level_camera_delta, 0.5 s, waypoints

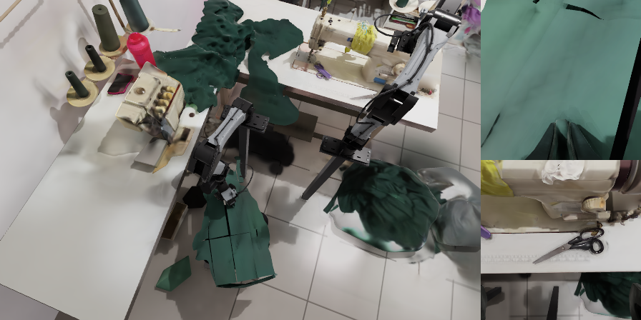R 585 740 719, 16 87 46, 94 1 -34, 98. L -41 1318 300, 42 64 -64, -82 -4 -57, 9. Camera 1060, 0 93 38, 100 0 0

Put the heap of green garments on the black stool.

R500500500 L505503507504499498491
